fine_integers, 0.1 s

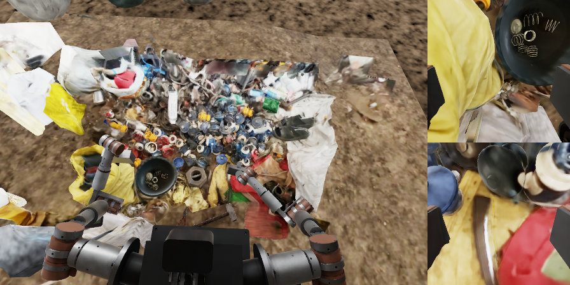R 566 -201 120, 61 3 -79, -17 -97 -17, 72. L 465 454 344, 3 1 -100, 0 -100 -1, 72. Camera -3 -42 1522, 47 0 -88, 4 -100 2
56603,-20065,12049,-28627,3280,-9635,7173,46541,45382,34421,-31264,42,-418,7200

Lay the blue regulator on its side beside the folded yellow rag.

56446,-15915,11118,-27720,3324,-10179,7174,46554,45362,34430,-31272,51,-428,7200
